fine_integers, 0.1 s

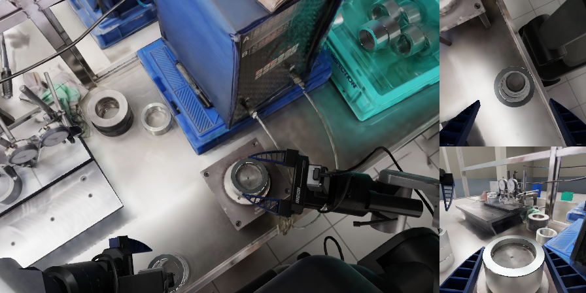R 278 -150 145, 69 72 -1, 72 -69 0, 76. L 225 126 167, -17 -39 -91, -92 40 0, 93. Camera 182 -7 923, 23 -15 -96, -55 -83 0
27809,-15048,14518,-17549,-7484,-17322,7598,22511,12598,16724,15160,-23052,3382,9304

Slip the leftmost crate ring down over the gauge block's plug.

27803,-15018,14140,-17509,-7491,-17338,5456,22532,12582,16733,15159,-23052,3383,9414
